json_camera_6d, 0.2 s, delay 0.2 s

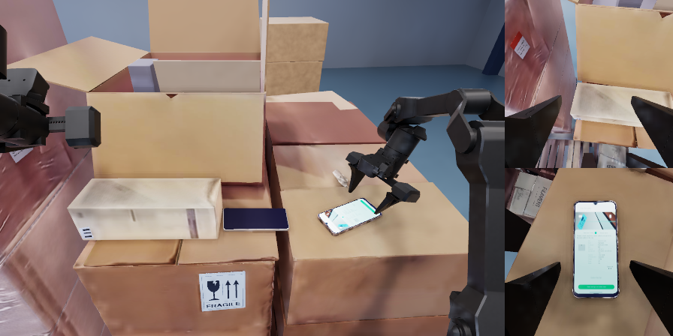R 287 80 706, -39 84 37, -45 -53 72, 86. L -340 -49 492, -9 12 99, 99 -7 10, 86. Camera 514, 0 -83 -56
{"right": {"position": [0.287, 0.080, 0.706], "rotation": [-0.805, -0.112, -0.583, -0.450, -0.526, 0.722], "gripper": 0.086}, "left": {"position": [-0.340, -0.049, 0.492], "rotation": [-0.081, -0.990, 0.115, 0.992, -0.070, 0.101], "gripper": 0.086}}

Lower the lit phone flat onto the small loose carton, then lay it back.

{"right": {"position": [0.284, 0.101, 0.724], "rotation": [-0.808, -0.096, -0.581, -0.450, -0.536, 0.714], "gripper": 0.086}, "left": {"position": [-0.340, -0.048, 0.492], "rotation": [-0.081, -0.990, 0.115, 0.992, -0.070, 0.101], "gripper": 0.086}}
